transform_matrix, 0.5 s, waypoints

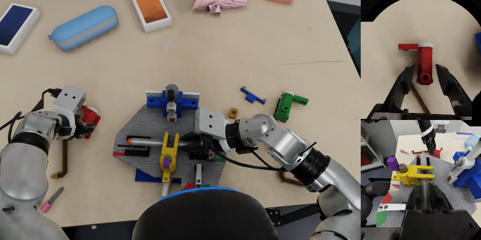R 287 -15 104, 16 85 -50, 98 -18 1, 16. L 398 223 32, 44 -23 -87, -47 -88 0, 46. Camera 37 23 696, 46 -5 -89, -11 -99 0
right matrix: 0.082 0.984 0.155 0.287 0.495 -0.176 0.851 -0.015 0.865 0.007 -0.502 0.104; gripper: 0.016
left matrix: 0.764 -0.472 0.441 0.398 -0.410 -0.882 -0.234 0.223 0.499 -0.001 -0.867 0.032; gripper: 0.046

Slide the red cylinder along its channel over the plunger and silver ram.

right matrix: 0.083 0.984 0.155 0.287 0.495 -0.176 0.851 -0.015 0.865 0.006 -0.502 0.104; gripper: 0.000
left matrix: 0.765 -0.468 0.443 0.400 -0.406 -0.884 -0.232 0.223 0.500 -0.003 -0.866 0.026; gripper: 0.000
